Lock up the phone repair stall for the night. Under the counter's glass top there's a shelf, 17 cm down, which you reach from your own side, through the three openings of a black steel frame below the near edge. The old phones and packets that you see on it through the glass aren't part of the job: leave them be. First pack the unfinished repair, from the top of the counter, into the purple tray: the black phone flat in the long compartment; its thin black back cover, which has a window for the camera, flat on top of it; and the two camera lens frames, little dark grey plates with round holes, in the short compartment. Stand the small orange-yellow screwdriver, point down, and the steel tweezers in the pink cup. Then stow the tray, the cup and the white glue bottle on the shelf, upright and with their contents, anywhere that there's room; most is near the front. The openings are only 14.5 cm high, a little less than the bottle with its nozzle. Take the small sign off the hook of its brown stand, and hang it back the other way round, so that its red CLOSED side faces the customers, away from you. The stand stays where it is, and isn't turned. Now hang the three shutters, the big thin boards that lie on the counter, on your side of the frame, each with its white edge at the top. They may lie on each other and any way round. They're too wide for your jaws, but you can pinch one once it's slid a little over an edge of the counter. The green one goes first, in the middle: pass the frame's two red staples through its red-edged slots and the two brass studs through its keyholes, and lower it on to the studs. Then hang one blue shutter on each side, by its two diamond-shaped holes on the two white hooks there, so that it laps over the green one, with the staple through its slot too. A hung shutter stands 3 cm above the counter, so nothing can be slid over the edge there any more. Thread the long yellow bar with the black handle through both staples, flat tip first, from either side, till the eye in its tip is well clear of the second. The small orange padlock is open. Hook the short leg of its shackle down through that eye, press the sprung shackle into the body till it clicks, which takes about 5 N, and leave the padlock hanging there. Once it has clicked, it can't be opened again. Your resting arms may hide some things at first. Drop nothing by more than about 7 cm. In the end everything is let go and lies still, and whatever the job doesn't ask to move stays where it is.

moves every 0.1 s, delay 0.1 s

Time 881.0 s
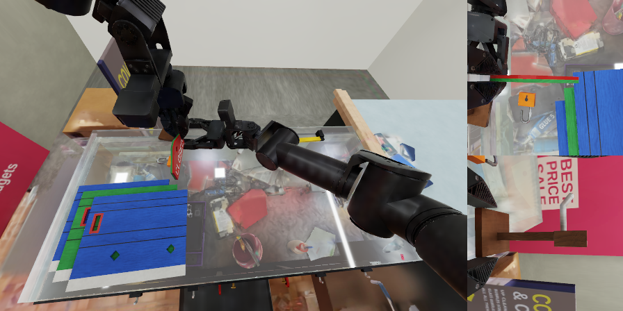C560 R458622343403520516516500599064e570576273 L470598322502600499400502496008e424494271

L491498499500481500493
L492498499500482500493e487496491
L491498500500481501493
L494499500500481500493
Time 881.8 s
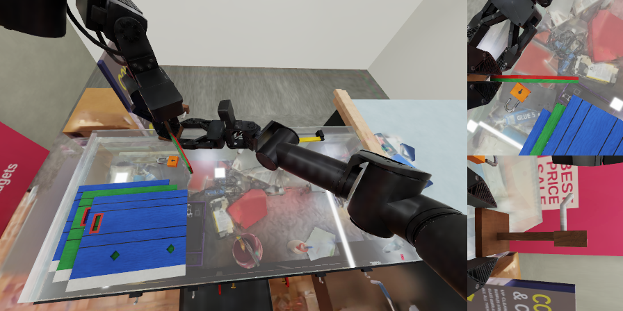C560 R458622343403520516516500599064e570576273 L463598322502600499418501443008e418490265

L493498501500481500493
L492499502500481501493
L493499503500482501493
L493500503500482500493e495501498
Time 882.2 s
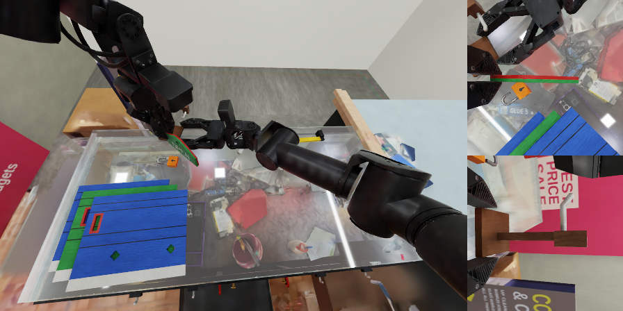C560 R458622343403520516516500599064e570576273 L460598322501600499437500422008e417488264

L494500503500482500493e495502498
L495500503500481500493
L495501504500481500493
L495501504500482500493
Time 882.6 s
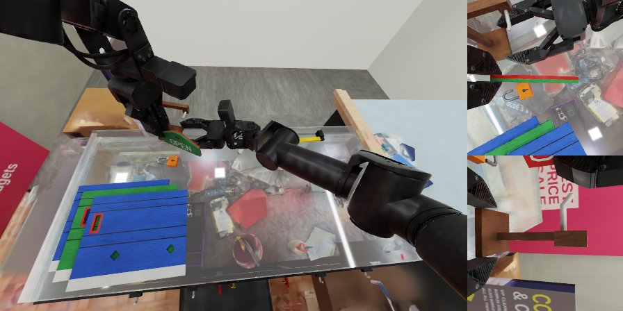C560 R458622343403520516516500599064e570576273 L457599323501600499462499408008e416489263

L495501506500482500493
L495501508500482501493
L498500511501489501493
L502500511501496500493
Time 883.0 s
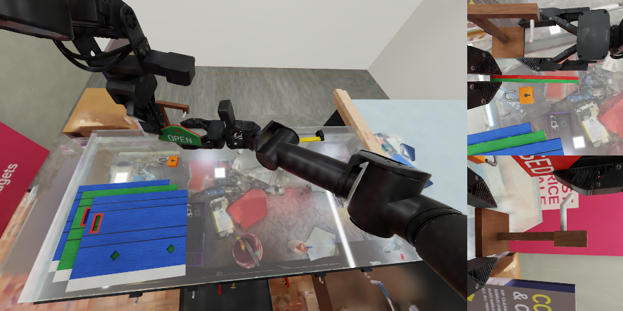C560 R458622343403520516516500599064e570576273 L455600325501600498486499401008e417489264

L502500510500498500493
L501500509500498500493
L502500509501498500493
L502500509501498500493
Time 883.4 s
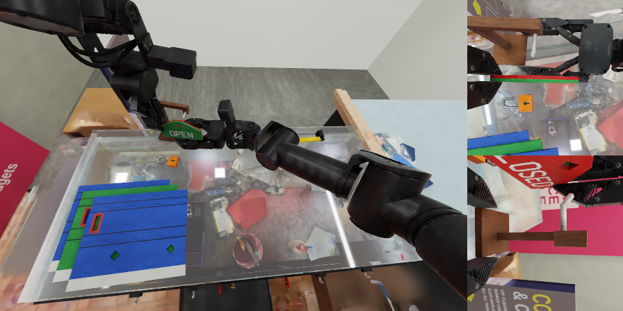C560 R458622343403520516516500599064e570576273 L455600329502600499490499400008e419490266

L502499508500498500493
L501499505
L501499503
L501499502
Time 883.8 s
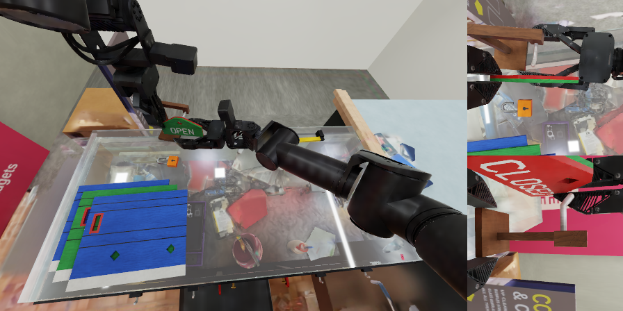C560 R458622343403520516516500599064e570576273 L455600331502600499493499400008e420491267

L501499502
hold
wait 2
L502499503501501501493
L503498505501501502493
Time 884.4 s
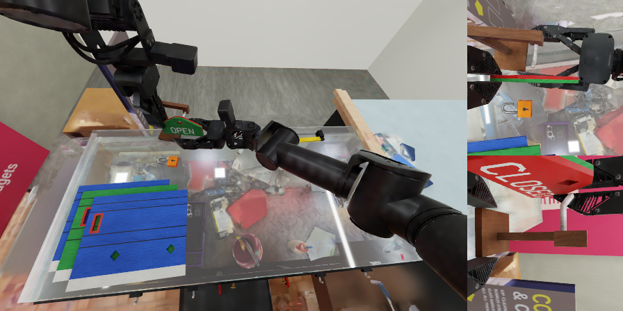C560 R458622343403520516516500599064e570576273 L455600331501600499493499400008e420491268

L502498507
L501499507
L500501505501496501493
L501502502500492501493
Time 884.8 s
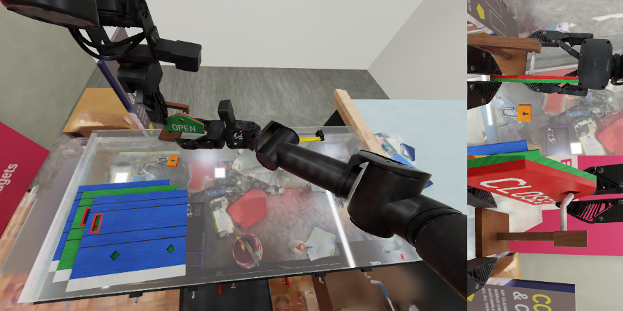C560 R458622343403520516516500599064e570576273 L456599334500600500493500400008e422491269

L501502500500492500493
L501502501500493500493
L501501500500494500493
L501501500500494500493
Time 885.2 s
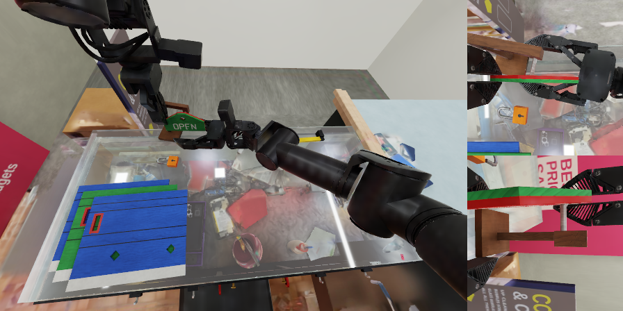C560 R458622343403520516516500599064e570576273 L456600334499600499504500400008e424492270

L501501499500494500493
L501501500501494500493
L501501500500495500493
L501501499500495500493
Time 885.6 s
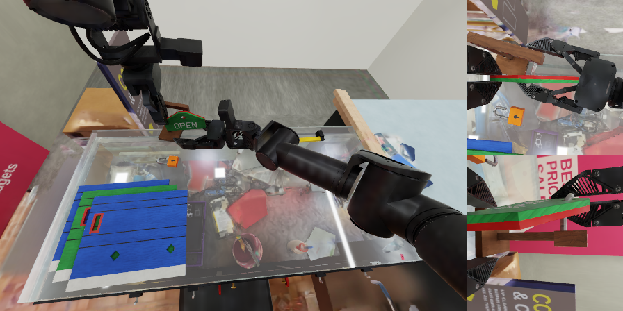C560 R458622343403520516516500599064e570576273 L456600334500600500513500401008e424492270

L501502500500494500493
L502502500500493500493
L501503500500495500493
L501503500
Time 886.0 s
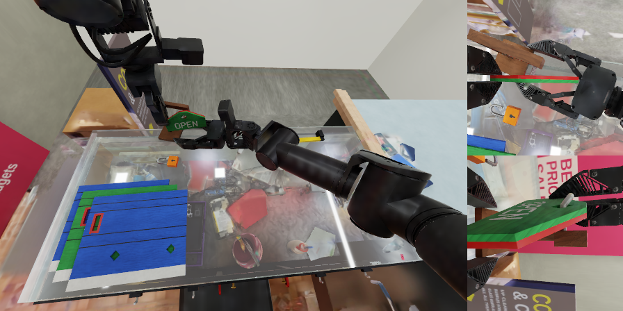C560 R458622343403520516516500599064e570576273 L457601334500600500521500402008e425493271

L500502499
hold
hold
hold
R500500500500500500517 L500501499500500500514
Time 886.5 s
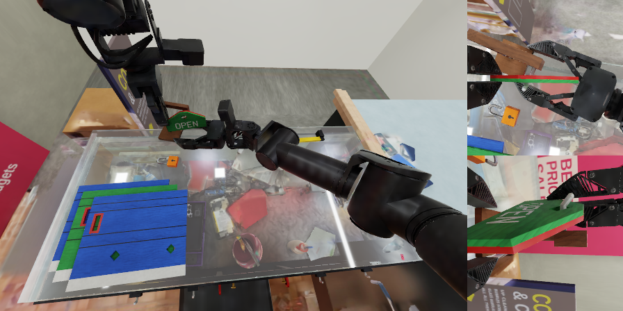C560 R458622343403520516516500599064e570576273 L457601334500600500522500403008e425493271

R500500500500500500517 L500500499500500500507
R500501499500500499514 L500500500500500500505
R500504498499500499506
R501504499
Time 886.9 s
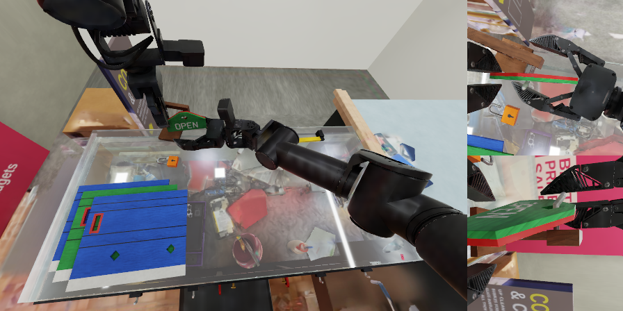C560 R458621343403519516517500599079e571575273 L457601334500600500522500402015e425493271

R502505499
R501505498
R501505498
R501505498
R501505498
R514503496 L499492500
R527501494 L499484500
R537499495 L499481501
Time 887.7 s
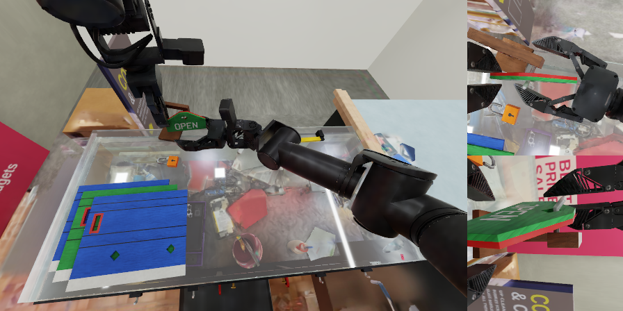C560 R461621343403520516516500599080e574575273 L457600333500600499522499403015e425492271

R537497494 L499483502
R533497494 L500486501
R533497494 L500481500
R534496493 L500476499
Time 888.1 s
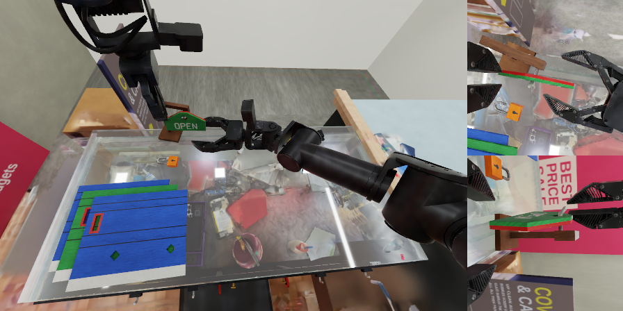C560 R475619341403520516516500599080e588573271 L457594333500600499522500403015e425489269

R538495494 L500473500
R526496496 L499481501
R525495495e520499488 L500494489501503498540e485498491
R529492491e525498485 L501503476501505496540e474501487
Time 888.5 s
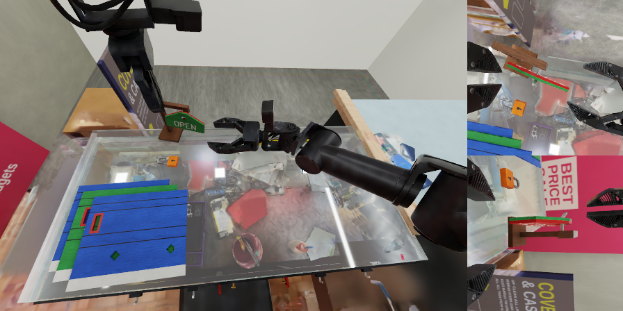C560 R487617338403521516516500599080e598571267 L457586332500600500521500402019e424485266

R537493493 L501506470500505495537
R525496494 L501503480500503497518
R524494493 L502510484500503497507
R530491491 L503519482501504496500
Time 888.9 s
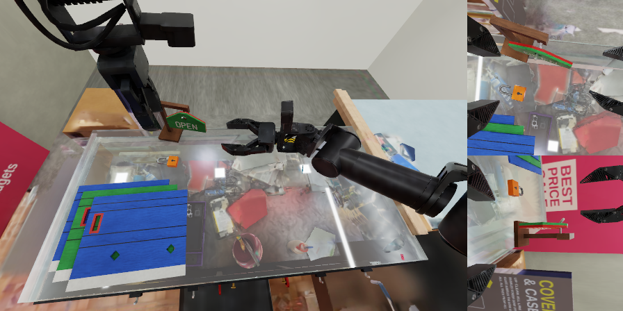C560 R498614336403521516516500599080e607569262 L458588323505600500515500401058e416486261

R537491492 L503526478500505495500
R524495494 L501519484499503496500
R524495493 L502521490499503496500
R529492490 L504527494501505496500
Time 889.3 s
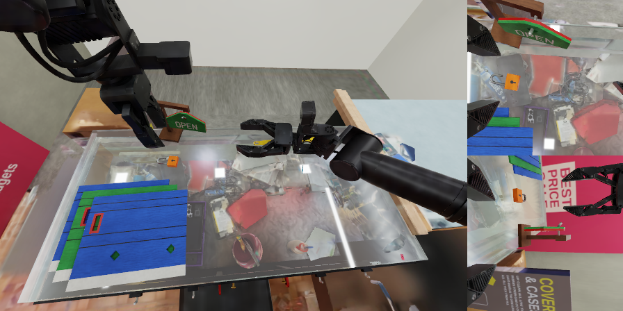C560 R509611333403520516516500599080e615565258 L460596317511599501510500400059e410490260

R537491491 L504534490500506495500
R524494493 L503524492499504496500
R524494493 L502519496499502497500
R529492490 L504518501500503497500
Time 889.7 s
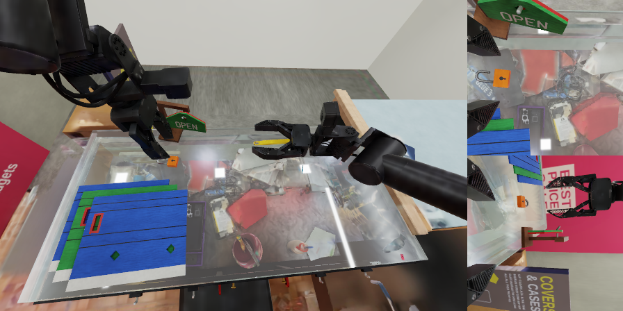C560 R520608329403520516516500599080e622560253 L462606315517599501503500400059e407495261

R537492491e517489481 L504521500500503497500
R525495494e511494486 L502515500499502498500
R524494494 L500507499e496509501
R529492490 L499502500e497505500
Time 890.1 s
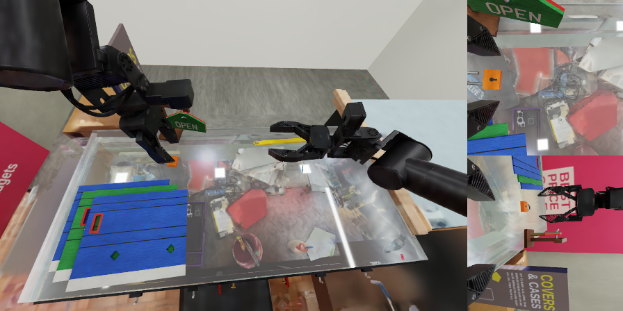C560 R531605326403520516516501599080e627557247 L463612316520598500499500400059e406499262

R536492491
R524495493
R524494493
R529492491
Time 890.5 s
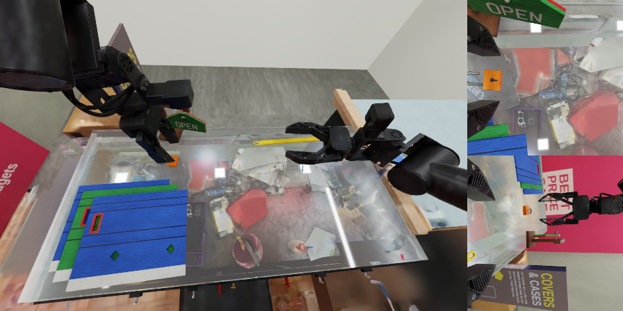C560 R542601323403520516516501599080e631552243 L463612316520598500499500400059e406500262

R536492491
R525496494
R525495494
R530492491
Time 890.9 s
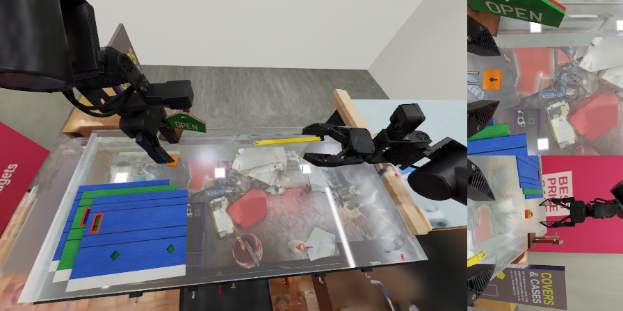C560 R553598320403520516516501599080e634547239 L463612316520598499499500400059e406500262

R537492491
R525496494
R525496494
R528493492
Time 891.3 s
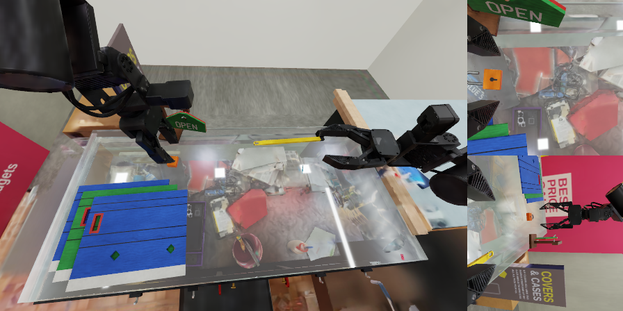C560 R564595317403520516516500599080e636542236 L463612316520598499499500400059e406500262

R530495493
R524496493
R515499495
R512499496
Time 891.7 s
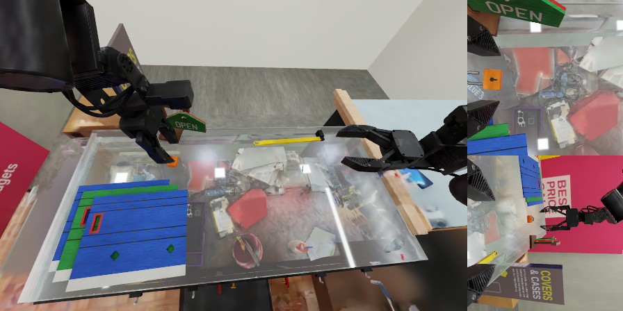C560 R574592314403520516516500599080e637539233 L463612316520598499499500400059e406500262

R512498496
R513499496
R510500497
R508500497
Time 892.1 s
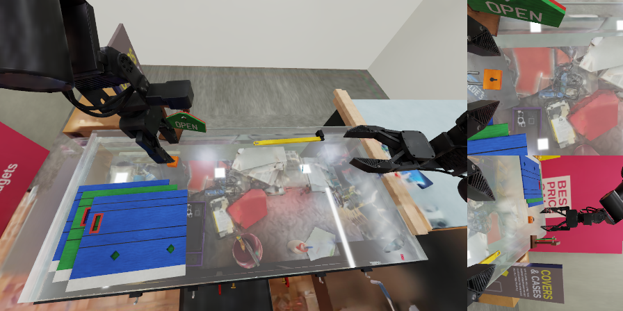C560 R578591313403520516516500599080e638538233 L463612316520598499499500400059e406500262

R508499497
R508500497
R508500497
R506500497
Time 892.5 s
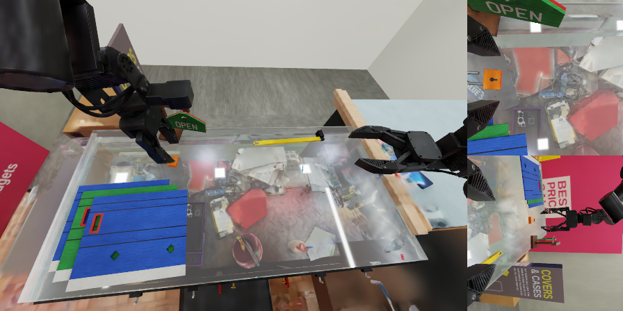C560 R581590312403520516516500599080e638537232 L463612316520598499499500400059e406500262

R504501498
R502501499
hold
hold
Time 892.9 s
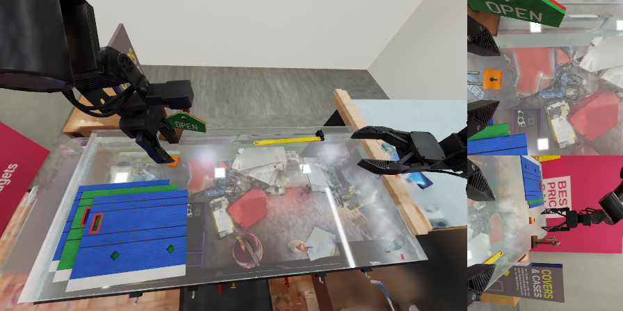C560 R582590312403520516516500599080e638537232 L463612316520598499499500400059e406501263

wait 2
L500509499500502500500
L499517498500504500500
L498516497
L499513498
L500513500500501500500
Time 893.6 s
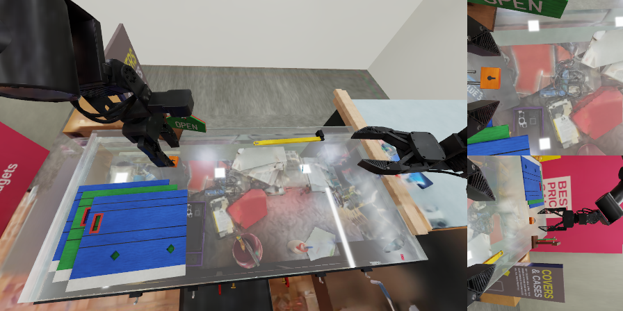C560 R582590312403520516517500599080e638536232 L463617315521598499496500400059e406503263

L500513499500502500500
L499510499
L500508500
L500508500
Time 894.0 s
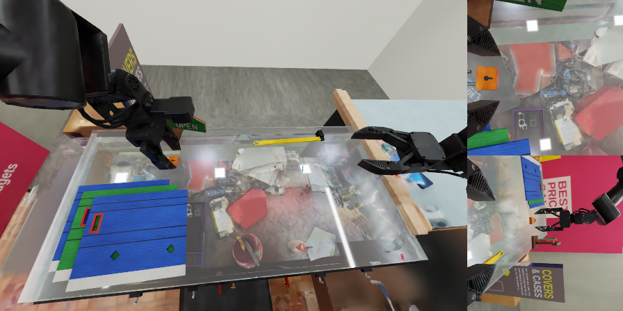C560 R582590312403520516517500599080e638536232 L463621315521598499495500400059e406505265

L500508499
L499508500
L500509500
L500506500500500501460
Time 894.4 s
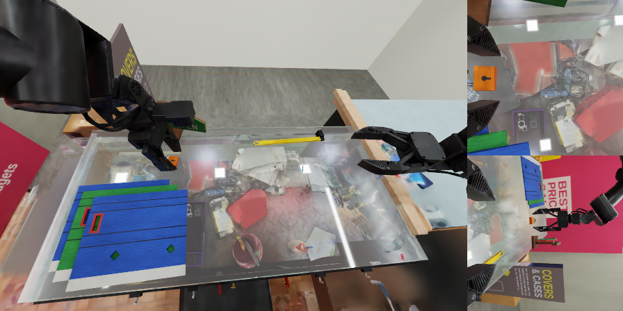C560 R582590312403520516517500599080e638536232 L463623315521598499495500400059e406506265

L500503499500501501460
L500501500500501500467
L500501500500500500485
L499501500500500500485
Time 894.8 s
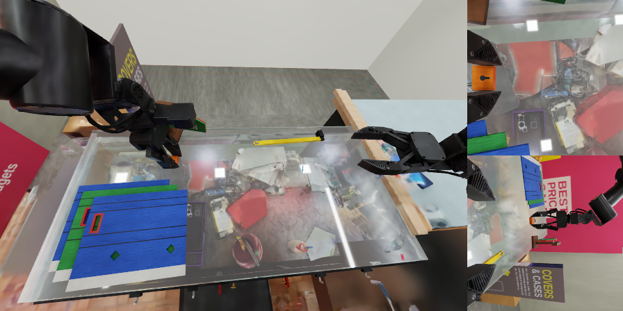C560 R582590312403520516517500599080e638536232 L463624315521598499494500400034e406507266

L499501500500500500485
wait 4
L504488499500498501490
L509476499500495501490
L525478502501490500490
L535489502501486499490
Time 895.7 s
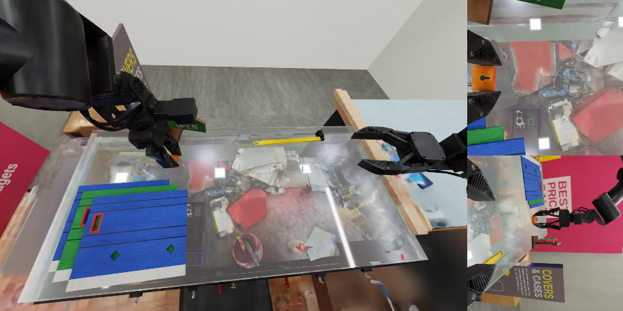C560 R582590312403520516517500599080e638536232 L465620315520598500501500400034e407505266

L529497498500491499490
L529499497500491500490
L534500498500486500490
L530499498500491500490
